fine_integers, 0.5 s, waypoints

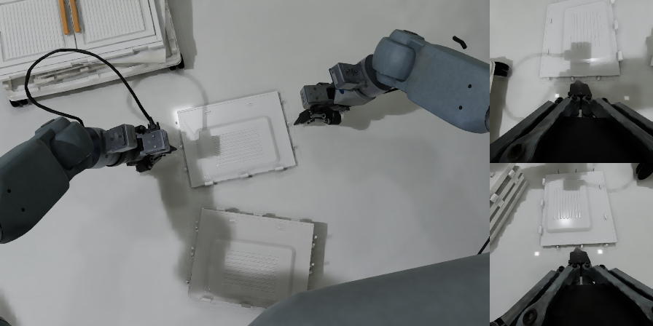R 478 -133 38, 0 56 -83, 100 1 0, 0. L 474 141 36, 12 -56 -82, -99 -1 -14, 0. Camera 107 59 1182, 26 -5 -96, -20 -98 0
47762,-13316,3840,-18697,-18928,-5762,0,47355,14057,3644,18975,-19571,7341,0

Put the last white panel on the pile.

47664,-12694,1413,-18697,-18928,-5761,0,47449,13445,1187,19008,-19540,7318,0
